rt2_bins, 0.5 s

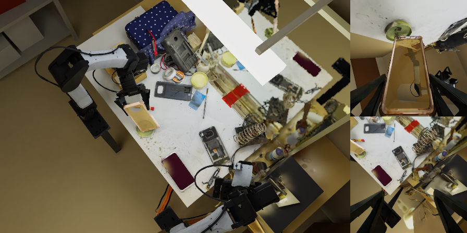R 250 -289 258, 33 36 -87, 71 -70 -2, 97. L 164 160 129, -28 -83 -49, 82 -47 32, 87. Camera 22 -255 1338, 19 24 -95, 79 -62 0

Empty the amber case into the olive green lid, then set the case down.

0 128 128 128 128 128 128 0 132 137 121 109 144 137 47
